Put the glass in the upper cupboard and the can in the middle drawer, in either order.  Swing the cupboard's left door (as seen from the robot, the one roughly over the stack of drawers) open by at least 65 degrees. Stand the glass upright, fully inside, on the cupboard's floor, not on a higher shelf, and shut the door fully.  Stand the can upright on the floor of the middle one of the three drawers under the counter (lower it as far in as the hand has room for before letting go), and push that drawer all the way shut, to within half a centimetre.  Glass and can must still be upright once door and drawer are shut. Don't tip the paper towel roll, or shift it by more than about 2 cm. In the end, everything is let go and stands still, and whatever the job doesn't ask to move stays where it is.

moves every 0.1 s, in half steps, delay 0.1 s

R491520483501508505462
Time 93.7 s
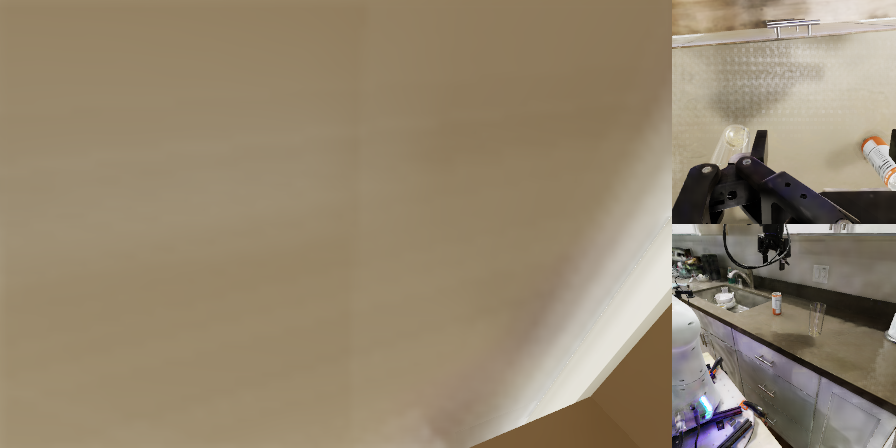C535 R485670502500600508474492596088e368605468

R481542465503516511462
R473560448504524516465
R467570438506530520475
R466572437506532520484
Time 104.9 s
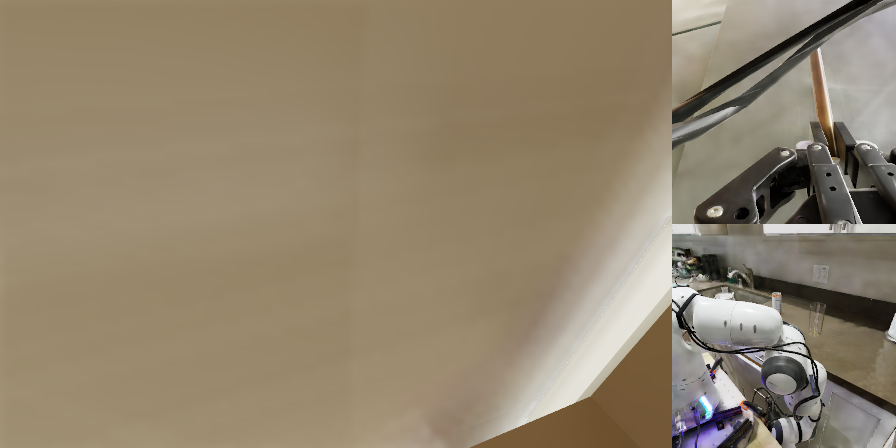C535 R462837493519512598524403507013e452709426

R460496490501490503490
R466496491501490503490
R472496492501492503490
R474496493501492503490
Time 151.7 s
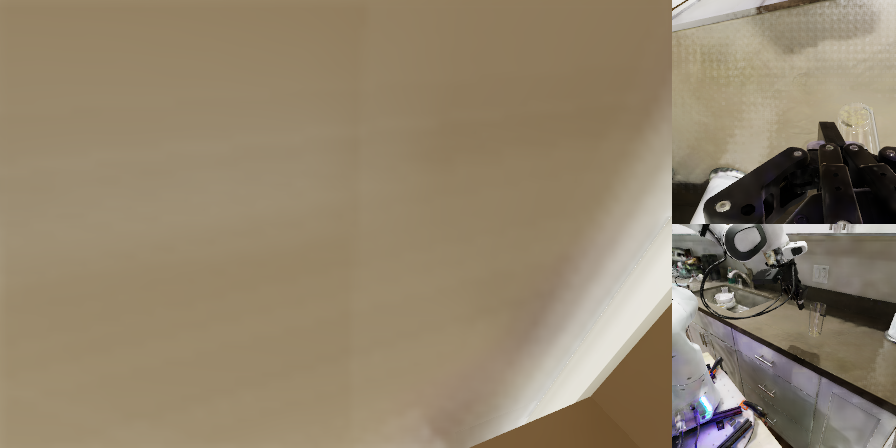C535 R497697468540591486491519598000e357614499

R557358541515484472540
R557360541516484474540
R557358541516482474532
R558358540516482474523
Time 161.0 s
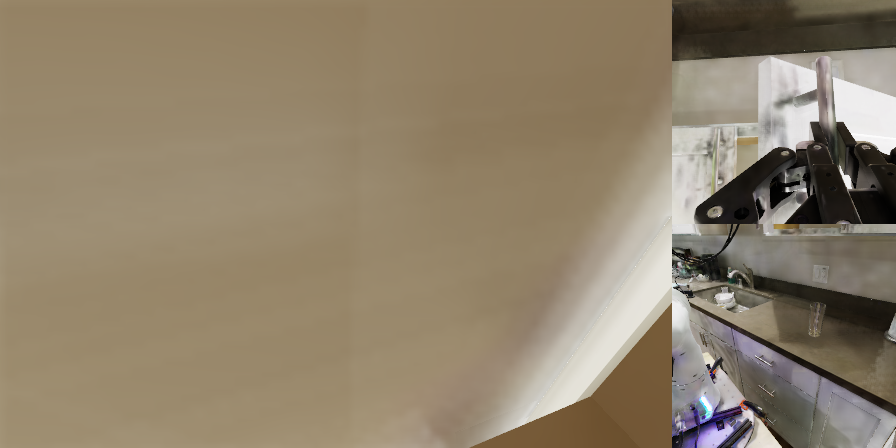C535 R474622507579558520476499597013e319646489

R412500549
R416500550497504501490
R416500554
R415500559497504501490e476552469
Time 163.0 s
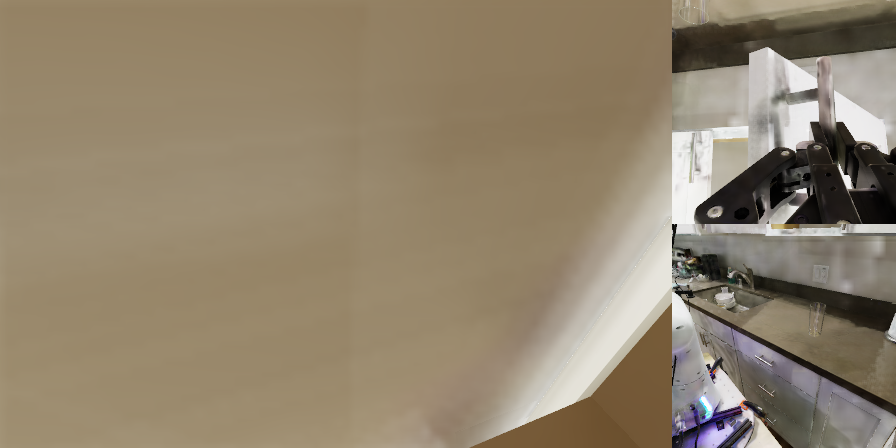C535 R438622540583555509489499599013e311665479

R469500532498494508490
R472500527496494507490e508466463
R474500524496494507490e509468466
R478500522496494507519
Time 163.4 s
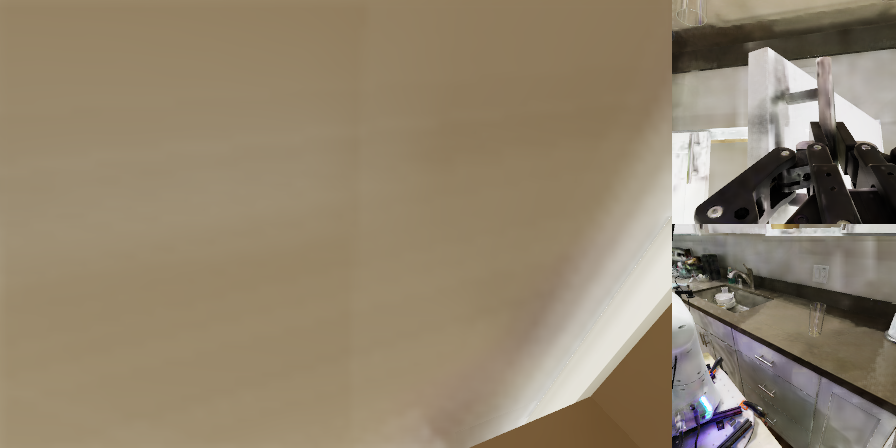C535 R437622542583555509489499599013e311664477

R479500520496494507519
R480500518496494507519
R483494520498494503511
R491492518
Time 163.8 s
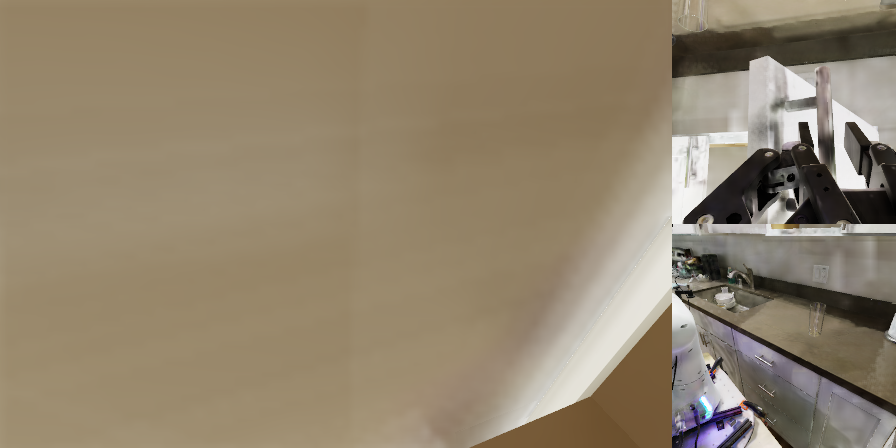C535 R435623542582557510488500599031e311662474

R499492513
R505496508
R505496503
R503498502
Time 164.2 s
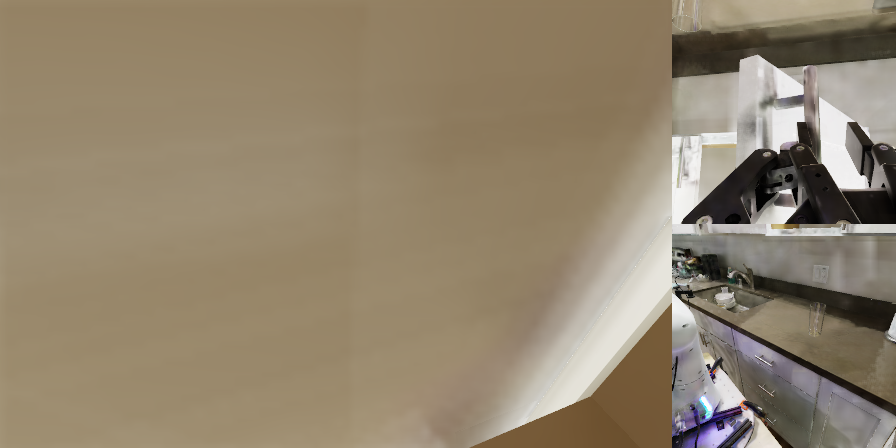C535 R434622544581558511486500599032e312660472

hold
hold
hold
hold
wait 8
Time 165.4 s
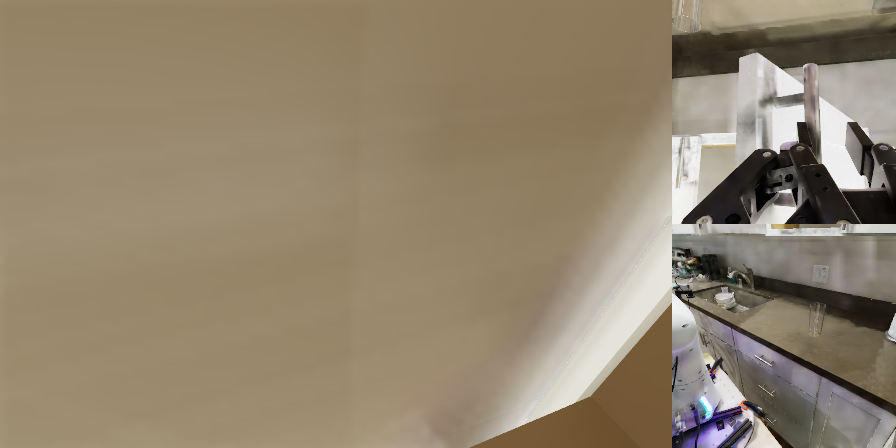C535 R434622544581558511486500599033e312660473

hold
hold
hold
hold
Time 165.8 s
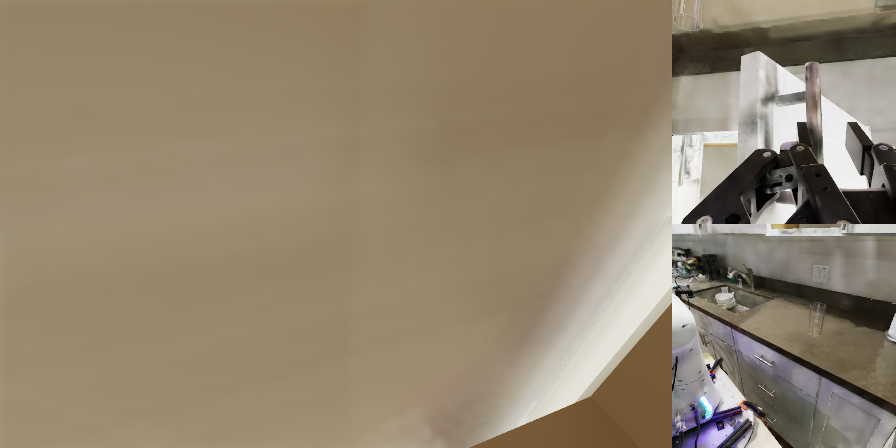C535 R434622544582557510487500599033e312660473

hold
R476494497
R449486495
R434480478e498508452
R423474461e501508433
R449478434
R477484414501496505500
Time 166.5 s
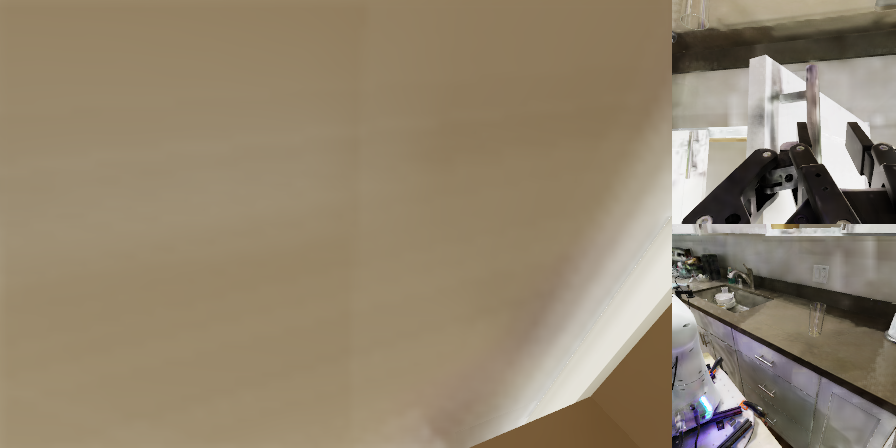C535 R427619542583556510488501599032e311663470

R503492402501498505500
R513502424499498506500e515486420
R521506424497498505500e516488419
R523508420497496505500
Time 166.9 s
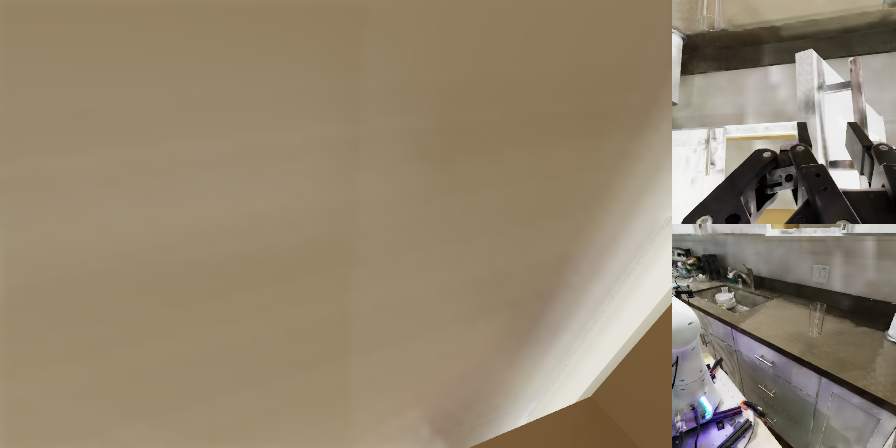C535 R426616530582556510488499599032e311664462

R526506411498496503500
R521506426498496503500
R534512432498494503540e521494431
R549518434495496504540e523488432
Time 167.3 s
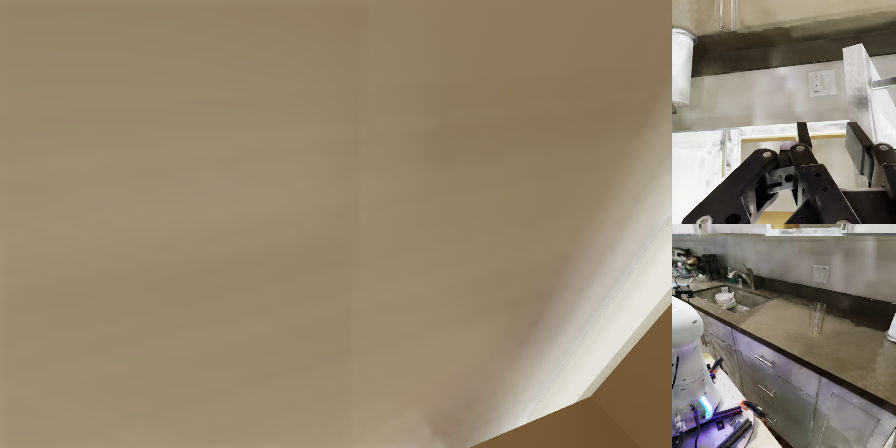C535 R429616518581557510489498599033e313664454

R565522432495494504540
R554518453498492503540
R565522469497492505535
R576526478495492504525
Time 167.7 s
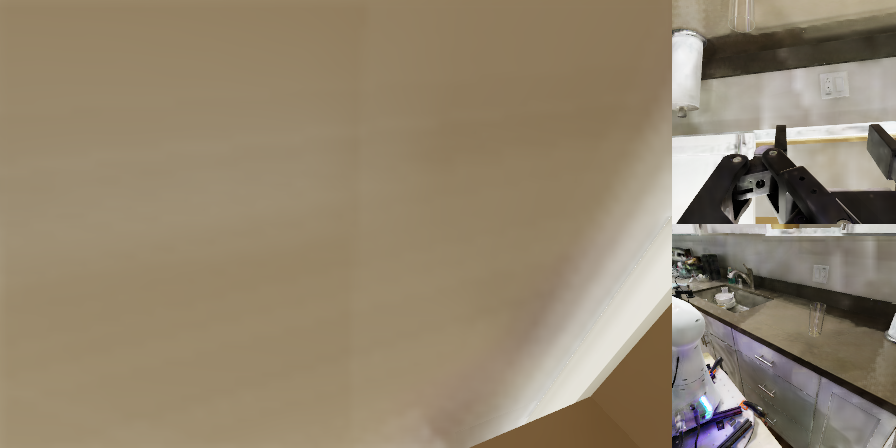C535 R436618509581558510489498599067e315663449

R591532480494494506516e529446468
R581528486493494508507e530444469
R584530488495494509500
R588532490495492509500
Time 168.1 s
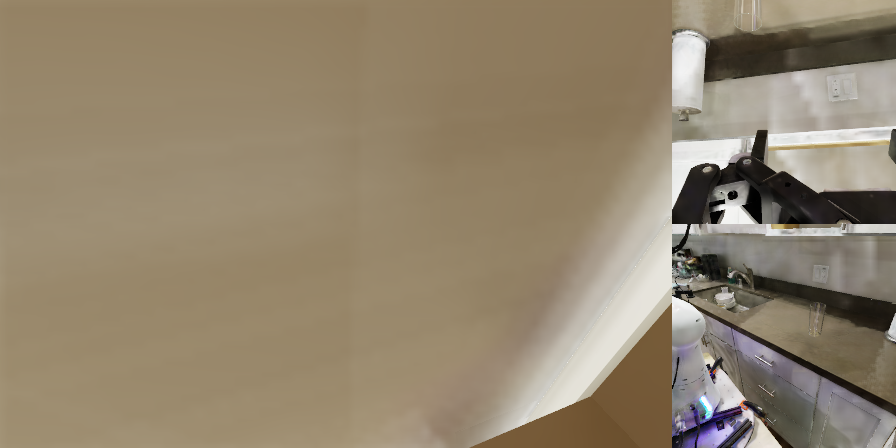C535 R446621505580560509490498599087e316660448

R596536488495492509500
R581532493495492509500
R582534491495492509500
R586536489493492508500
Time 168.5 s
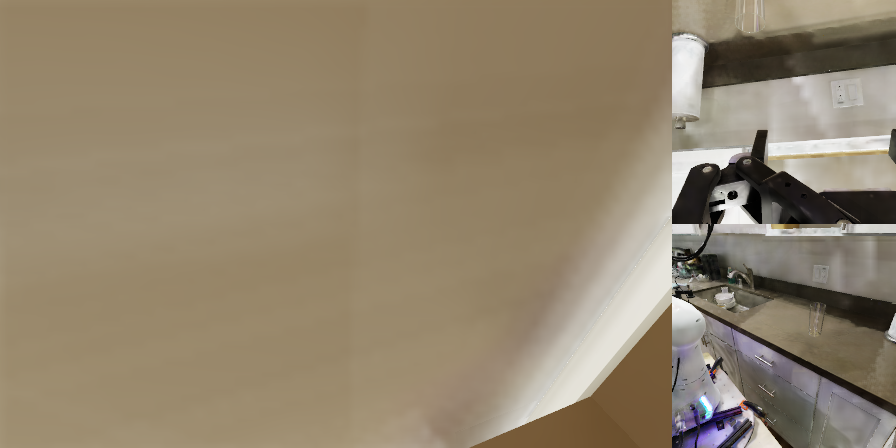C535 R457625502578562510489498599087e319653447

R595540485493494508500
R581536486494494506500
R584540485494496506500
R588542483493496508500
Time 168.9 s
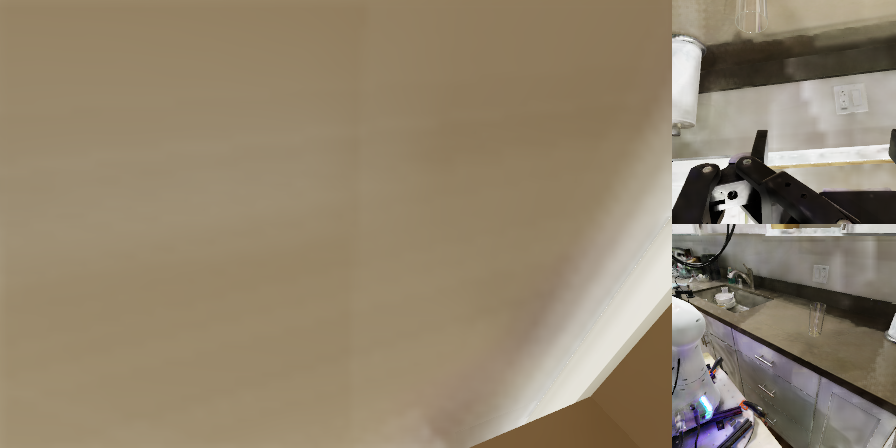C535 R467630500576564512487497599087e322646447

R594548480493496508500
R581542486493496508500
R583546487493496508500
R585548486491496506500
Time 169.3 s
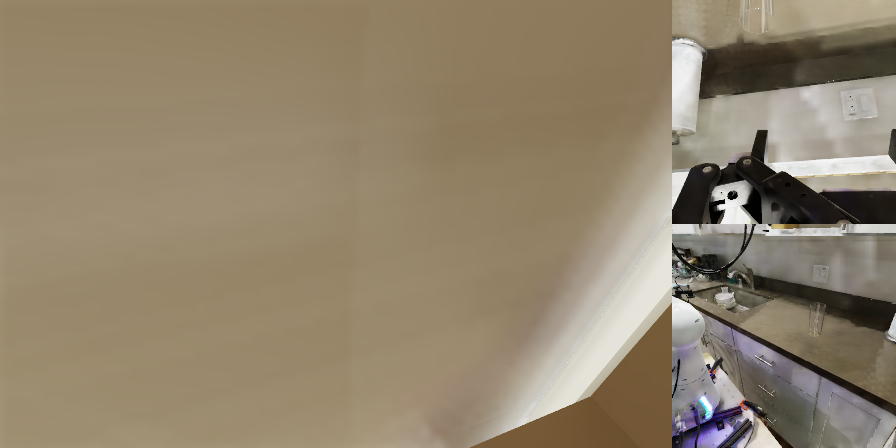C535 R478635497574566512487497599087e326638449

R592554483491496506500
R578548487492496505500
R578554487494494506500
R581558486494494506500
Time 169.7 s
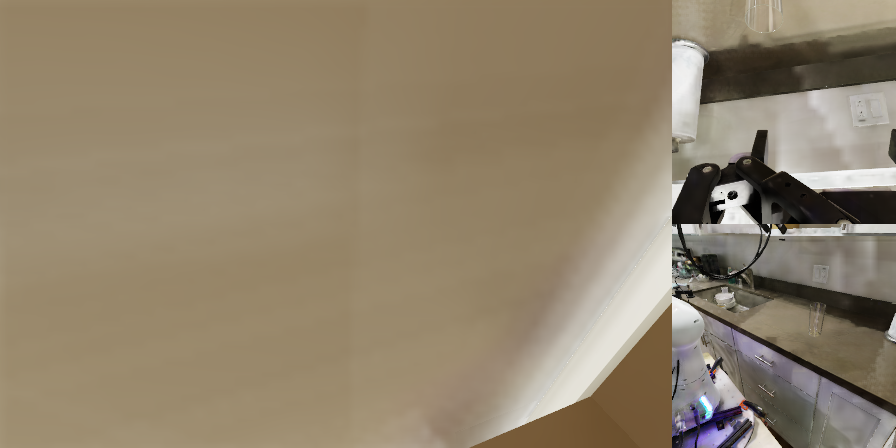C535 R488640494573568511488497599087e332631451

R585566484493494508500
R572558490491494506500
R573562491491496506500
R573566491491496506500
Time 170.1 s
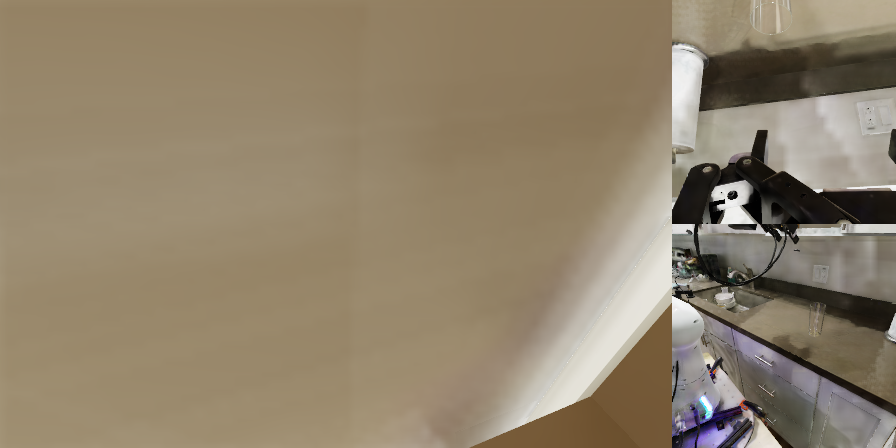C535 R498647491571570512487497599087e339623452

R580572488491496506500
R569562490492494505500
R568568492492494505500
R568572492492494505500
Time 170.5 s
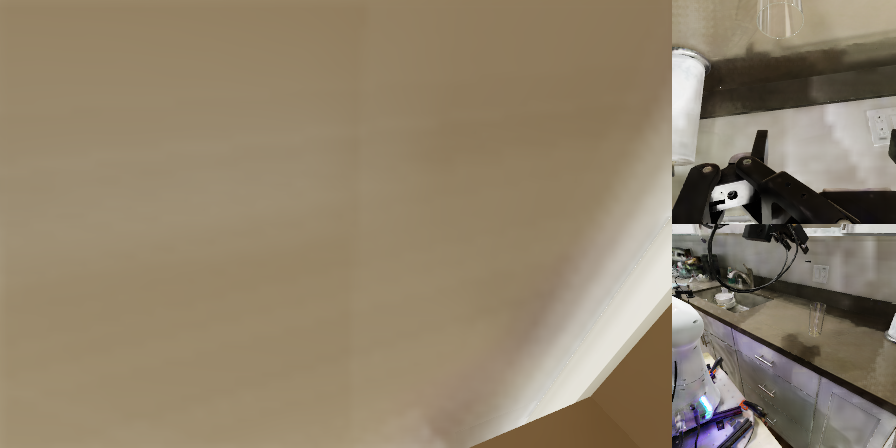C535 R507656489570571511487497599087e347617454

R571580491492494505500
R559570496492494505500
R556578496492494505500
R554584500492494505500
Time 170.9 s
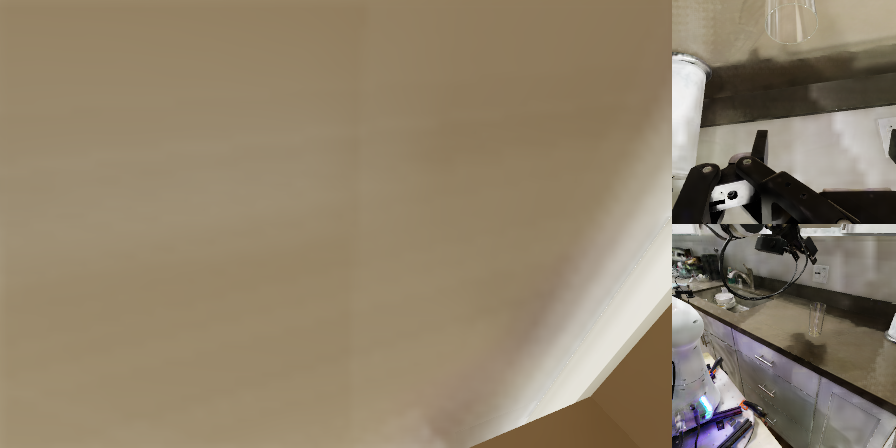C535 R515664486569572511488497599087e356611456

R555592498492494505500
R546582502492492505500
R539588505492492505500
R533588508493492503500
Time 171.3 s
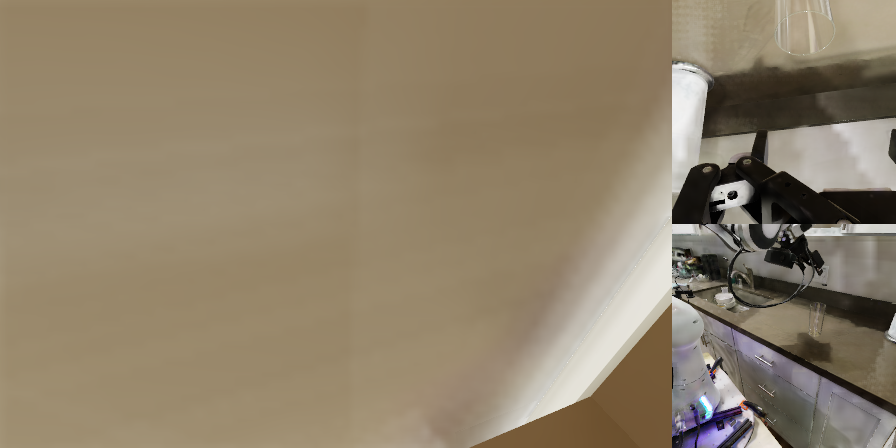C535 R521674483568573510488498599087e366607459

R529586510495492504500
R523582512495492504500
R517568515495492504500
R512558519495490501500
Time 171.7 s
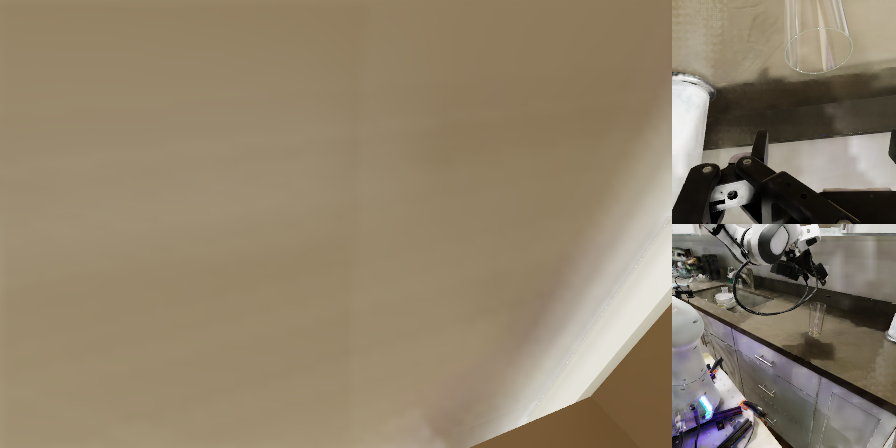C535 R525684482567574509489498599087e374605461

R508552521495490501500
R504548521496490502500
R501544522496490502500
R501540522496490502500
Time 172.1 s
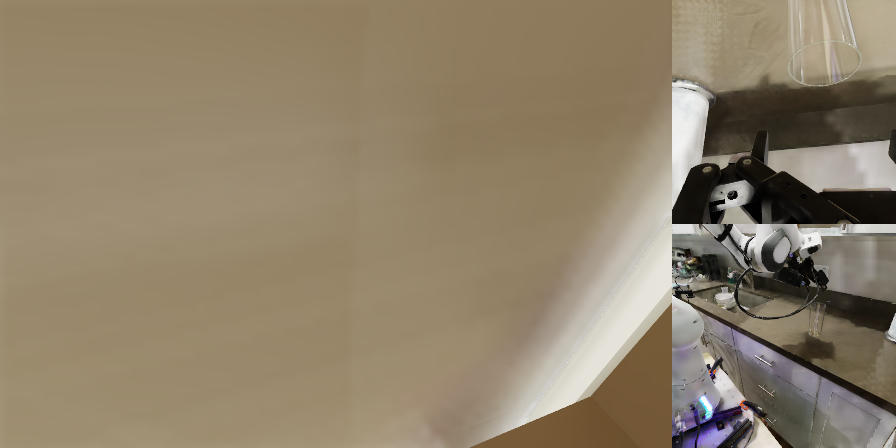C535 R527689481567574509489498599087e379604462

R501540522496490502500
R500540523496492502500
R500538523497492501500
R498532522497492501500
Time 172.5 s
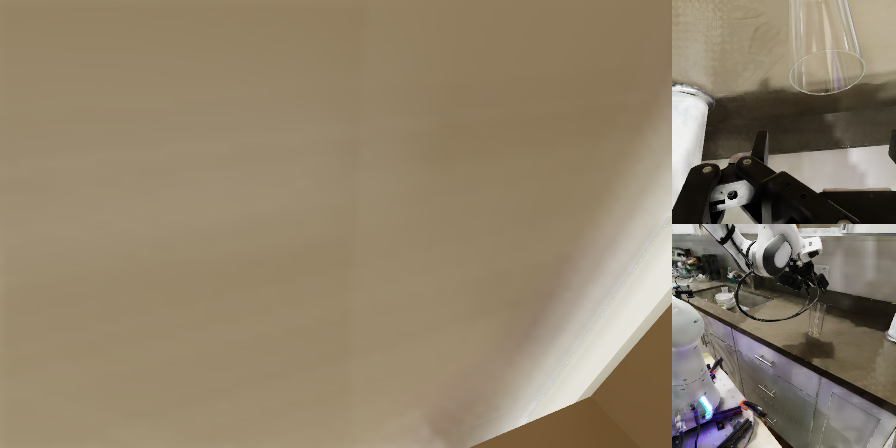C535 R527692481567574509488498599087e381603462

R498526522496492502500
R498522520496492502500
R498520520496492502500
R498518520496492502500
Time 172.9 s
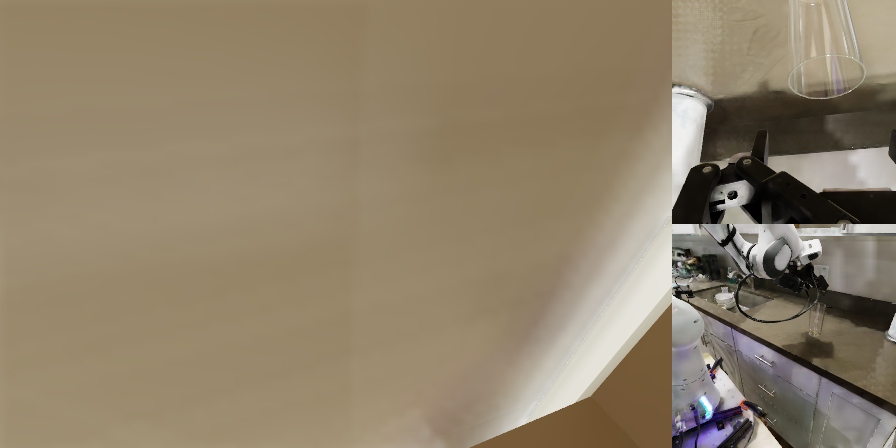C535 R527694482567574509488498599087e383603463

R497518517497492501500
R499512513
R499508506
hold
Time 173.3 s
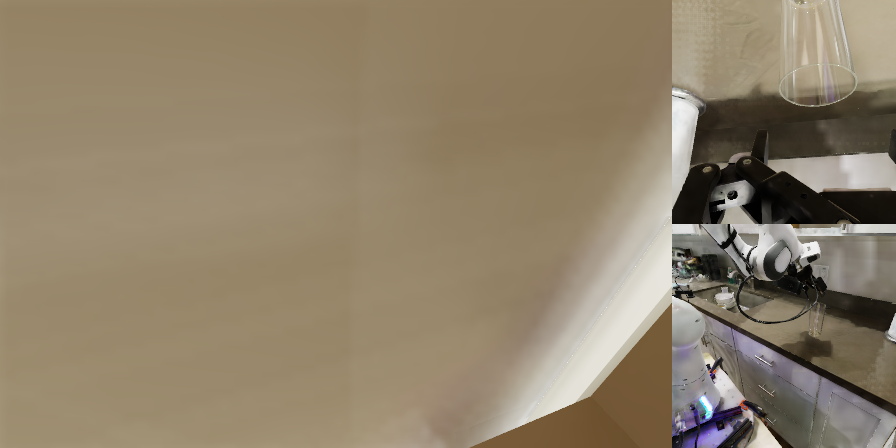C535 R527696484566574511485499599087e384603463

hold
hold
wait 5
R505514503
R511532505
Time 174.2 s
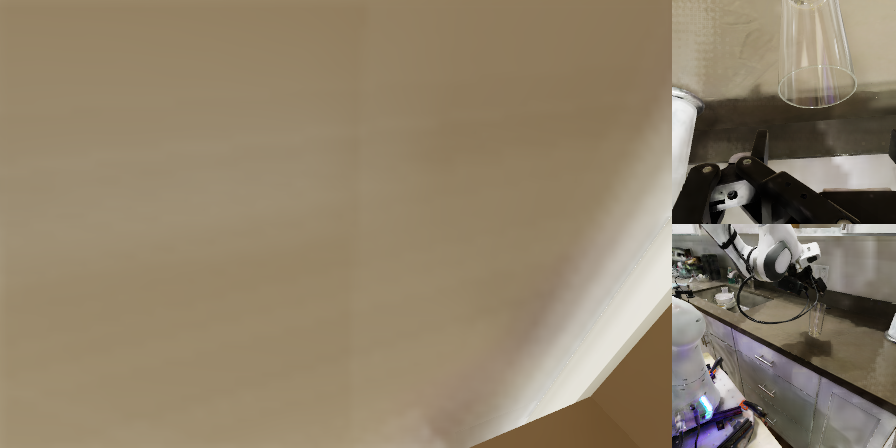C535 R527696484566574511484500599087e385603463

R517550506
R523562505
R526564504
R526558504
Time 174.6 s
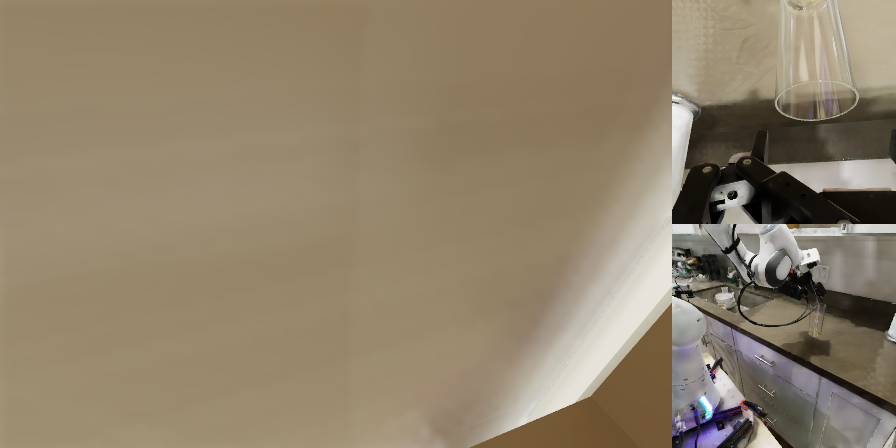C535 R528702485566574511484500599087e390603464

R527552502
R527546502
R529542501
R531542500
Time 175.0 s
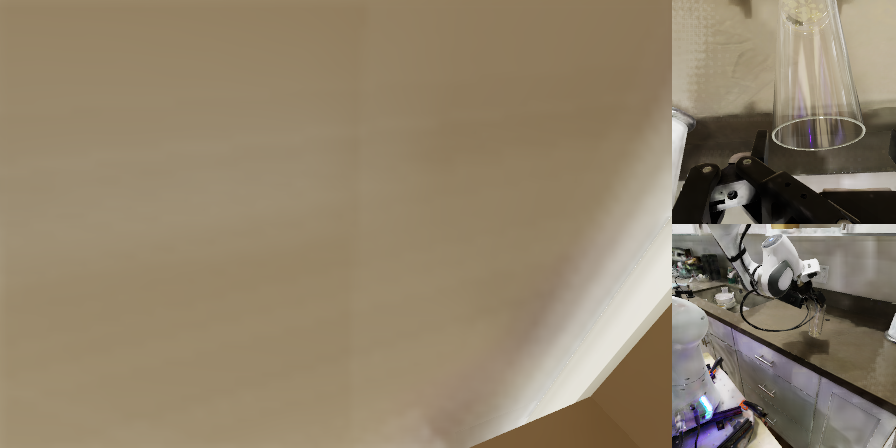C535 R529709485566574512483499599087e398603466

R531540500
R531536500
R529530501
R526518499
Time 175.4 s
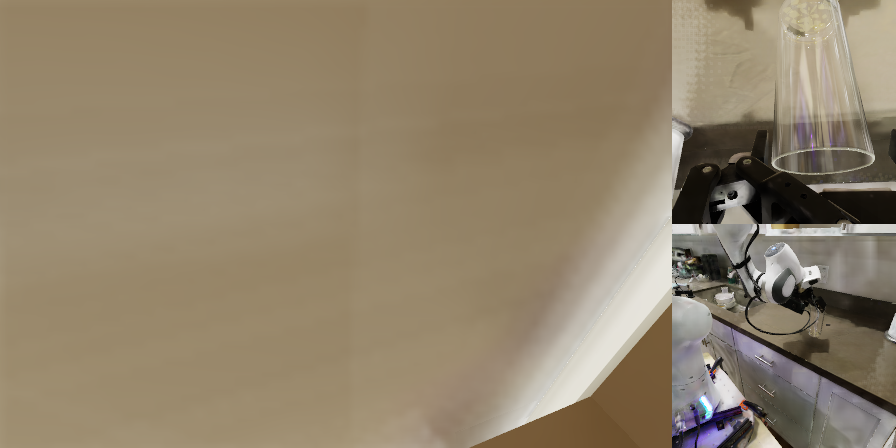C535 R531715485566574512482500598087e405604468

R524514498
R523514500
R523516500
R523518500
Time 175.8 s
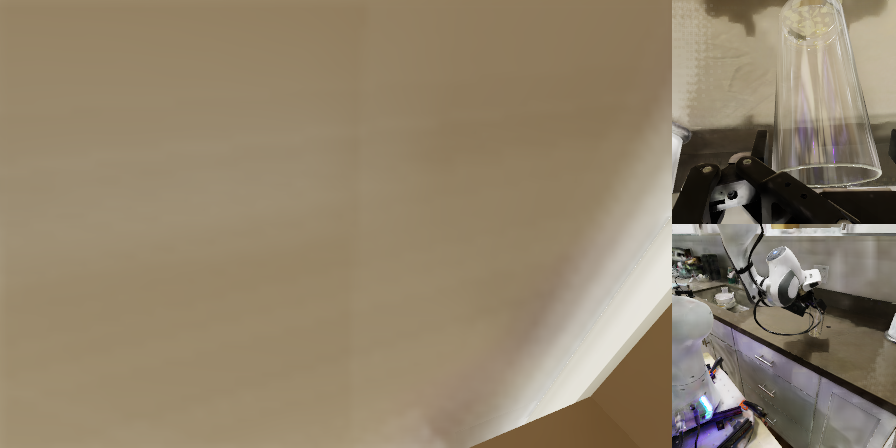C535 R532718486566574512482500598087e409604470

R522516499
R521512496
R519508493
R519504493
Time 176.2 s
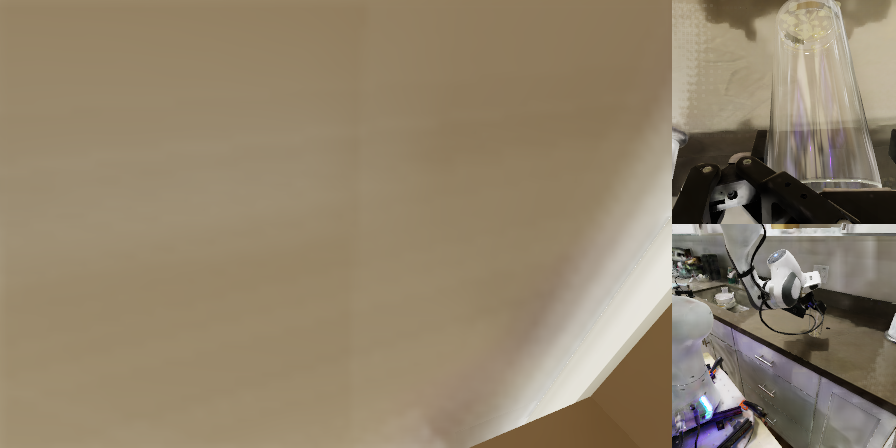C535 R533720487566574512482500598087e412605473

R516500493
R515500490
R514500492
R511500493
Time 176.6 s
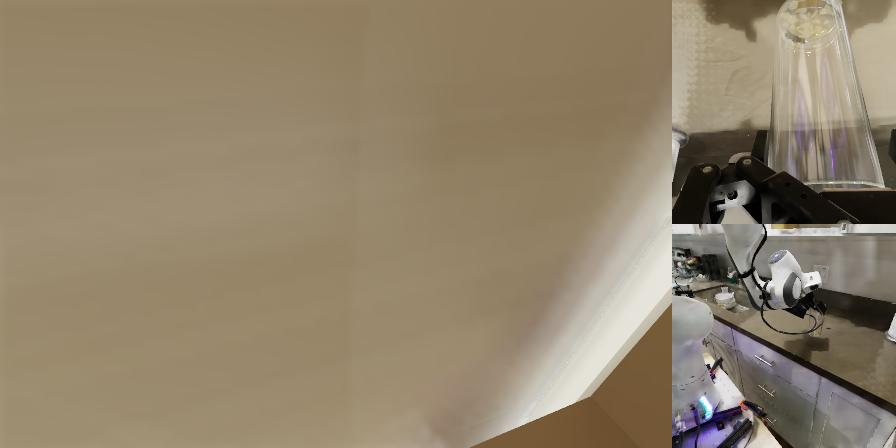C535 R534720486566574512483500599087e413605473

R508502498
R504502500
R502502504
hold
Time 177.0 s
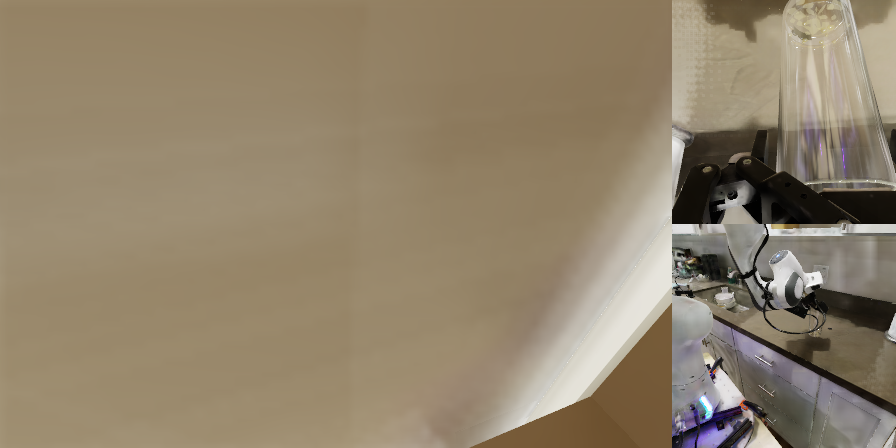C535 R535720485566574510484500599087e414606474

hold
hold
hold
hold
R497498501500500500460
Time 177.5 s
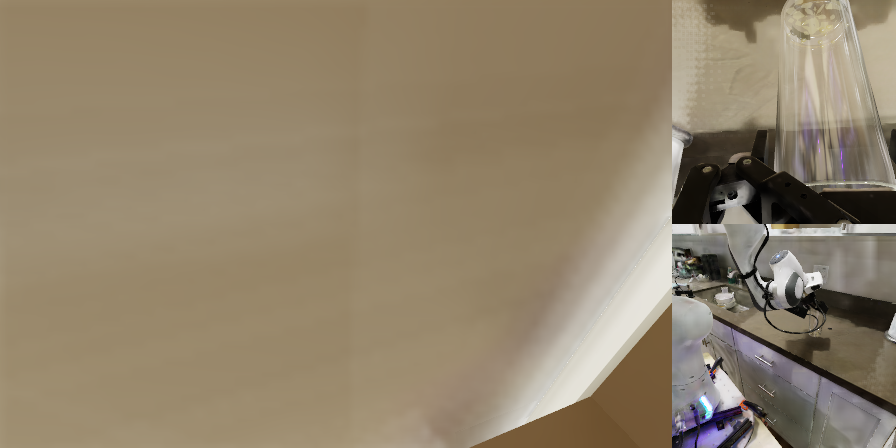C535 R535720486566574511484500599087e414606474

R497498501500500500460
R497498501500500500460
R497498501500500500460
R497498501500500500460
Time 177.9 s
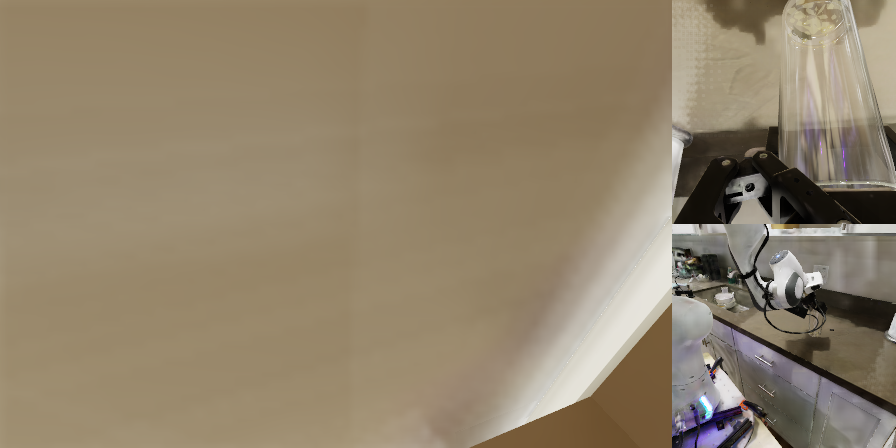C535 R535720486566574511484500599072e414606474

R497498501500500500460
R497498501500500500460
hold
hold
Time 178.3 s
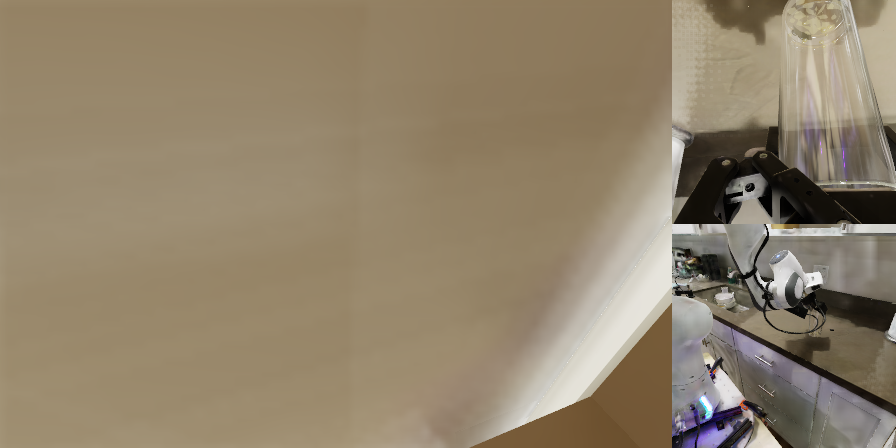C535 R536720485566574510485500599072e414606475

hold
hold
R496468500
R494436499
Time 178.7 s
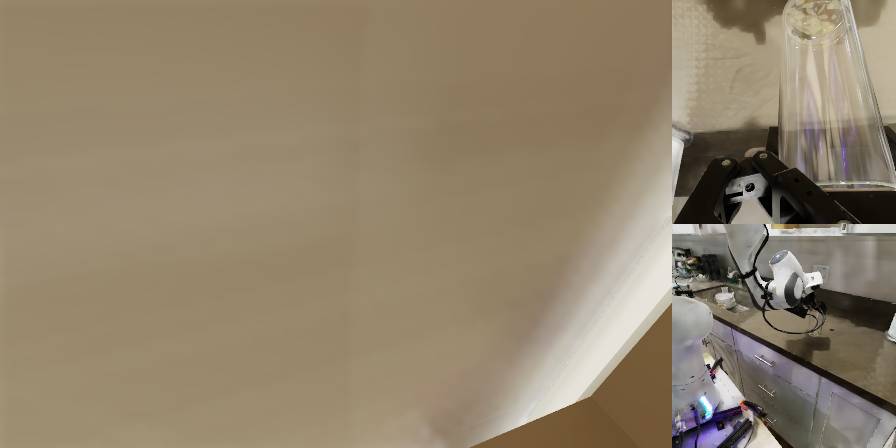C535 R535720486566574510484500599072e413606474

R494398499
R493366500
R490348497
R490342494
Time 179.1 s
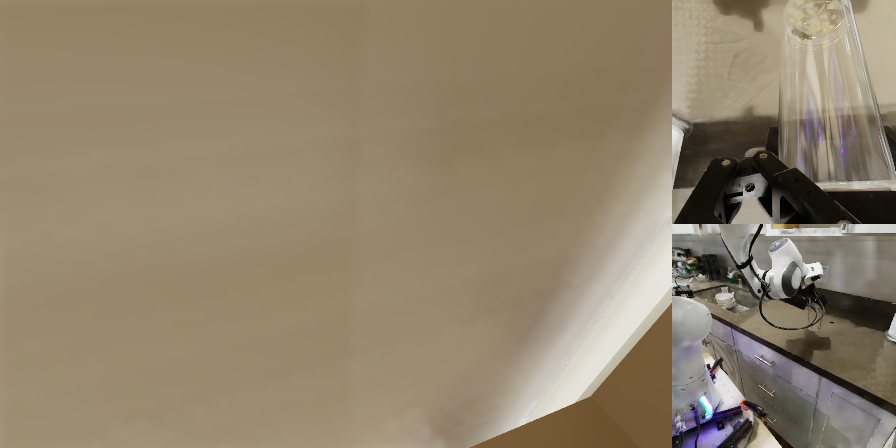C535 R535710487565575511484500599072e404604467

R488338497
R487338502
R485334510498500496490
R483332513
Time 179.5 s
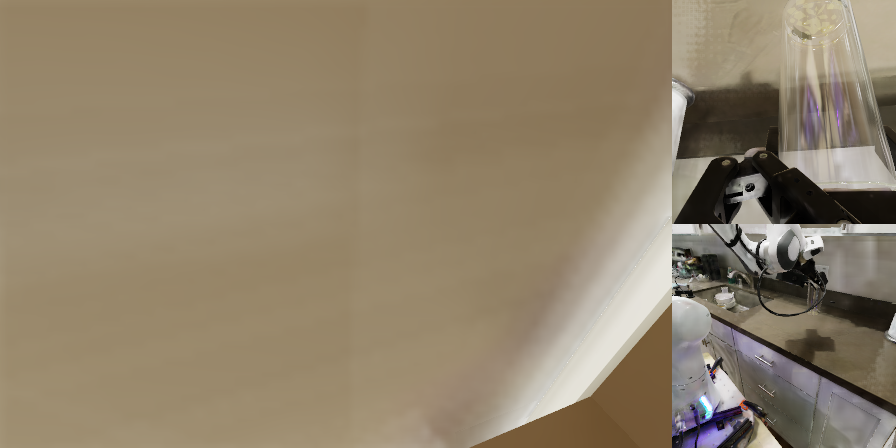C535 R532689489565575512483499599072e387604456

R481330519498500496490
R482330522
R482332526499500497490
R483332527499500497490
